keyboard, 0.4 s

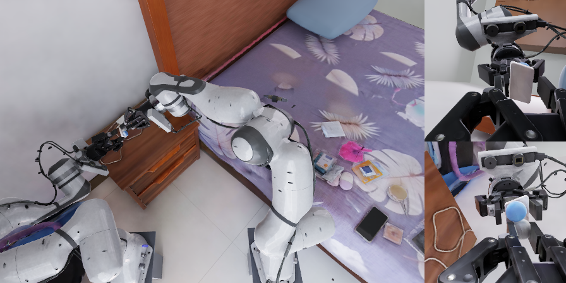R -381 867 587, -83 42 -37, -43 -90 -6, 23. L -404 881 561, 83 -44 35, 41 90 17, 50. Camera 1135, -1 86 51, 100 1 0

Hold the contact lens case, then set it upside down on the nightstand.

R> x22
